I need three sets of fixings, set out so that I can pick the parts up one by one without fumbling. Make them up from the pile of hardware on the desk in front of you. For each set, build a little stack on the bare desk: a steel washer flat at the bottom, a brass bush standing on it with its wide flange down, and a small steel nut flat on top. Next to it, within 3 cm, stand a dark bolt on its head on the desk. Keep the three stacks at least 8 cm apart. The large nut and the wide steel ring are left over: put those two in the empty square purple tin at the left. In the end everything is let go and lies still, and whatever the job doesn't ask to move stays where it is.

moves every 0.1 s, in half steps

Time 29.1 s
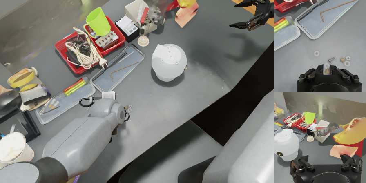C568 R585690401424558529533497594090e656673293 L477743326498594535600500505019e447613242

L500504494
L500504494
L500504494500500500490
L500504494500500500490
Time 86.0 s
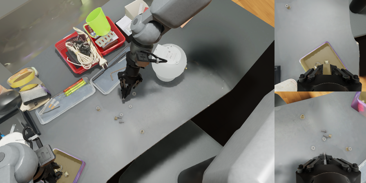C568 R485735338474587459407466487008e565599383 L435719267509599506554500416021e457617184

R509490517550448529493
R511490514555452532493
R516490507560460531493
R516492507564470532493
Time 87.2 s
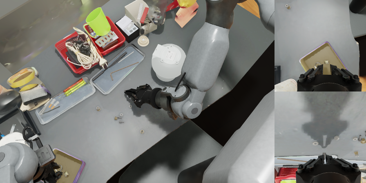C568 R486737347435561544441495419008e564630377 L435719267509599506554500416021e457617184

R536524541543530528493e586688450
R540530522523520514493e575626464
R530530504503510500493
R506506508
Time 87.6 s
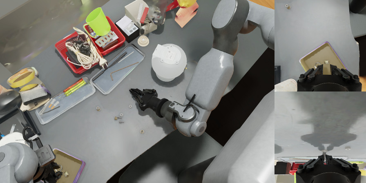C568 R491741350435549559433500426008e575651371 L435719267509599506554500416021e457617184

R497496506
R500498506
R499496504
R497496506
R497496503
hold
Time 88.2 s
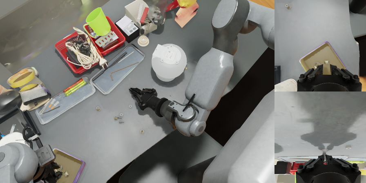C568 R491741351435548559433500426008e575652372 L435719267509599506554500416021e457617184

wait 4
R500504500
R503506500
R503506500e524516498
R501504499e524516498
R506506503
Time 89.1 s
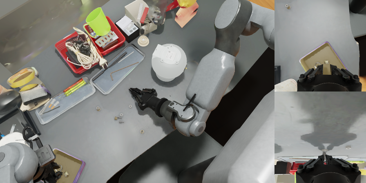C568 R491741351435548559433500426008e578653371 L435719267509599506554500416021e457617184

hold
hold
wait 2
R499500499500500500514
R500500500500500500511
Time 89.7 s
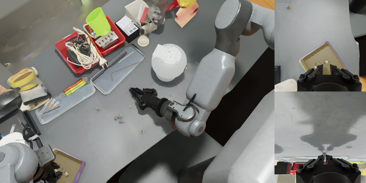C568 R491741351435548559433500426013e578654371 L435719267509599506554500416021e457617184

R500496500500500500508e535520498
R500492500e548526497
R509494503
R506490500
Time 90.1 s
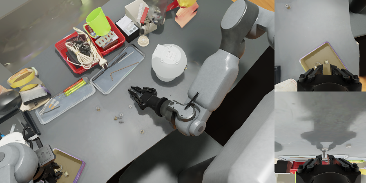C568 R491740351435548559433500426017e584656371 L435719267509599506554500416021e457617184

R501478499e535510501
R500468500e544512501
R503482483497490497500
R497492463497478494500
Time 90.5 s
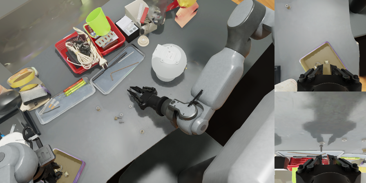C568 R490736348433549555437501422017e590656372 L435719267509599506554500416021e457617184

R491496429494454489500e531470528
R485496401493436484500e529452539
R491504398494434483500
R484506397496430484500
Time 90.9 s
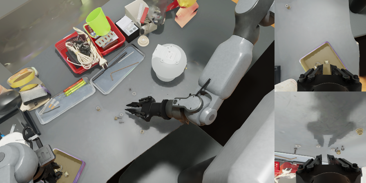C568 R487737325422560518479501402017e592649378 L435719267509599506554500416021e457617184

R485510421496444487500
R488512449499462490500
R493512476501480496500
R494504492500494500500
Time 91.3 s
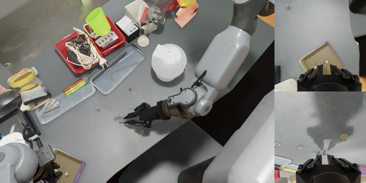C568 R485739316423564498502500400017e590642382 L435719267509599506554500416021e457617184

R497502497
Re490494501
Re490494501
hold
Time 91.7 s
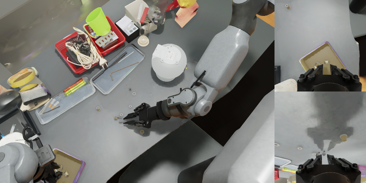C568 R485740315423564498503500400017e588642382 L435719267509599506554500416021e457617184

hold
hold
R497506500500500500494
R493512501500500500494
R493516499500498500495
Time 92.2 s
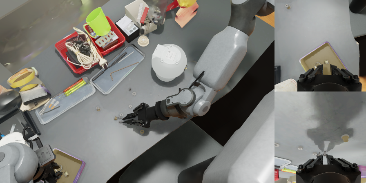C568 R484741316423564498503500400012e588642381 L435719267509599506554500416021e457617184

R493516496
R494512497
R497508497
R500504497
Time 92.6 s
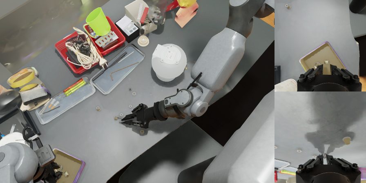C568 R483743316423564497503500400012e587643380 L435719267509599506554500416021e457617184

hold
hold
hold
R501502499500500500489
R501502499500500500489
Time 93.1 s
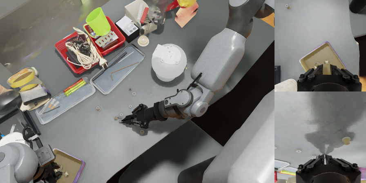C568 R483743315423564497503500400007e586643380 L435719267509599506554500416021e457617184

R501500499500500500494
R500500500500500500494
R500500500500500500494
R500490500
R500480500
R501458501496504496494
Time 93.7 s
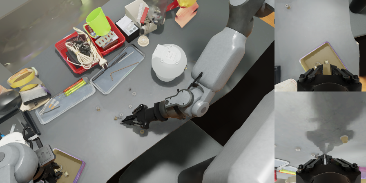C568 R484741315424565497503499400007e587642381 L435719267509599506554500416021e457617184

R501444504493508493494
R501450501481520482494
R507470499469530469494
R506478494463534463494
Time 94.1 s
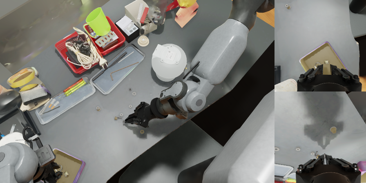C568 R487736314435576497489487402007e588639383 L435719267509599506554500416021e457617184

R504484499460538461494e486484503
R503484497459540459494e482486502
R500486500462540459494
R501486499460540461494
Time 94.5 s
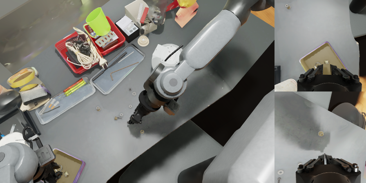C568 R492735312464592485451467420007e585637383 L435719267509599506554500416021e457617184

R503490497460540461494
R504494501460540458494
R506496500460540458494e482498496
R506496500460540458494e483500494
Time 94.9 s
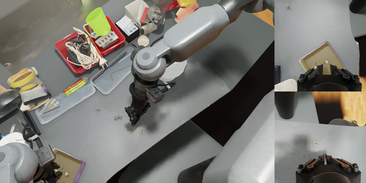C568 R496734309487592463420468449007e582638382 L435719267509599506554500416021e457617184

R507496501462538456494
R504496501460540458494
R507500499460540458494
R508512500464538459494
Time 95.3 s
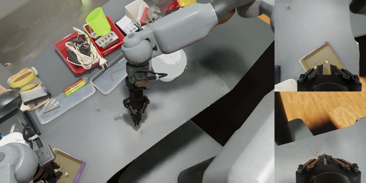C568 R499734308501579439403486480007e581642379 L435719267509599506554500416021e457617184

R507522499467534462494
R506534497479522476494
R501542501489512489494e486510489
R500526497493504496494e484498496
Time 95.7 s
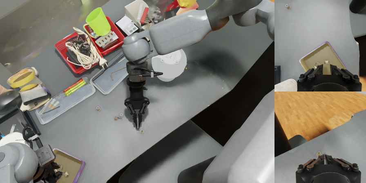C568 R500740307503569428400500495007e579646376 L435719267509599506554500416021e457617184

R499516504
R494502503
R496498501
R497498503
R497498503
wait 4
R499500501501502501514
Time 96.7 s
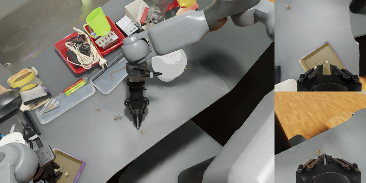C568 R500741308503569428400500495008e578646376 L435719267509599506554500416021e457617184

R500500500501502501512
R503496500500500500509
R500492500
R499488499
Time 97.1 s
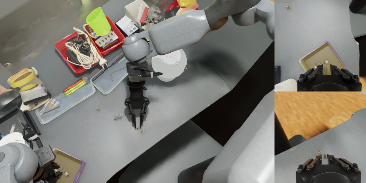C568 R500740308503569428400500495018e578645377 L435719267509599506554500416021e457617184

R499486499
R500480500e497478511
R499472501e497472514
R486480517514502500500
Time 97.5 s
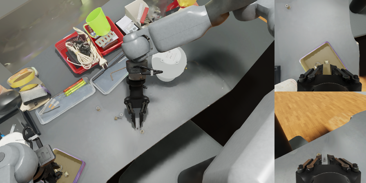C568 R499736308503571429400500496018e577642378 L435719267509599506554500416021e457617184

R473490527523506500500
R448500547541512501500
R428510564557516500500
R432508549550510501500
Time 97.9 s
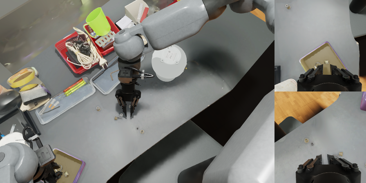C568 R489738320498589454400502507018e572635380 L435719267509599506554500416021e457617184

R445512533538506501500
R475514514520504500500
R489508500507500501500
R497506500e494492500
